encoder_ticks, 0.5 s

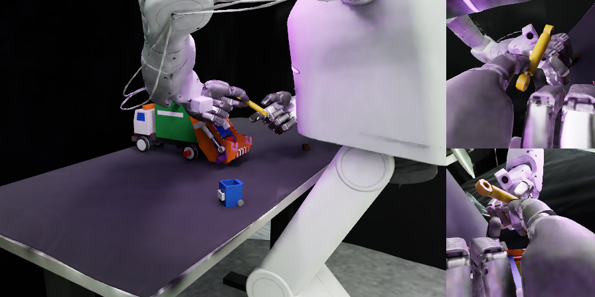R joints 66 -58 -20 112 -7 0 14, 284 -14 159, -10 96 27, -41 -29 87, 20, tips -38 -80 197, -34 -106 195, -18 -75 99, 1 -78 91, 19 -87 80. L joints 92 -47 -27 93 -39 33 16, 304 29 181, -78 -61 -15, 54 -53 -65, 11, tips -39 86 193, -38 104 193, -17 75 101, 3 76 93, 21 82 84. Camera -227 922 338, 54 -80 -26, -83 -56 0
2802,1393,1819,3317,1974,2052,2204,20,-38,-80,197,-34,-106,195,-18,-75,99,1,-78,91,19,-87,80,3089,1511,1737,3104,1600,2429,2229,11,-39,86,193,-38,104,193,-17,75,101,3,76,93,21,82,84

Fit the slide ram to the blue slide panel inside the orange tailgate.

2803,1390,1818,3313,1971,2061,2202,29,-39,-79,198,-34,-107,196,-18,-75,99,1,-78,91,19,-87,80,3082,1493,1737,3113,1625,2411,2227,0,-39,86,193,-38,104,193,-17,75,101,3,76,93,21,82,84
